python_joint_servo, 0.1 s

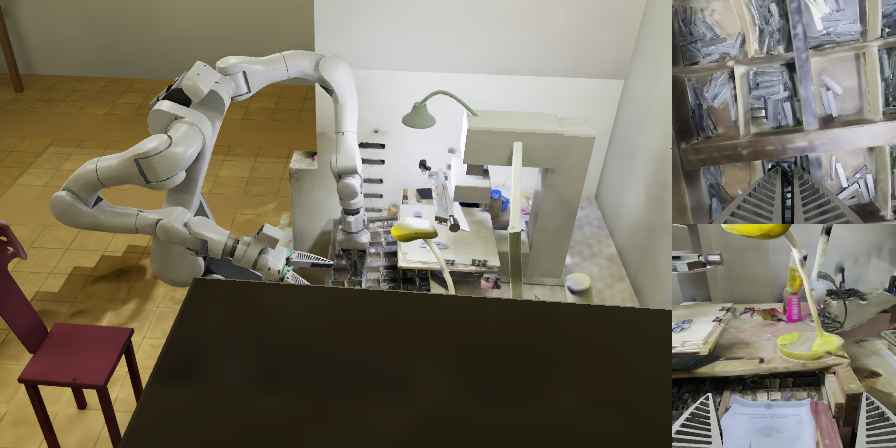R joints -143 5 9 -166 6 -23 7, 357 -261 155, 94 0 -35, -1 -100 -2, 119. L joints -31 21 143 -107 111 -40 6, 411 128 -122, 7 0 -100, 99 -11 7, 7. Camera 514 -1551 1217, -8 82 -56, 99 10 0
right.servo_j([-2.495, 0.090, 0.155, -2.896, 0.097, -0.408, 0.129])
right.gripper.move(0.119)
left.servo_j([-0.534, 0.369, 2.488, -1.870, 1.946, -0.701, 0.112])
left.gripper.move(0.007)

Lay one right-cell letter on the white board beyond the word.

left.servo_j([-0.539, 0.365, 2.475, -1.887, 1.927, -0.716, 0.100])
left.gripper.move(0.008)
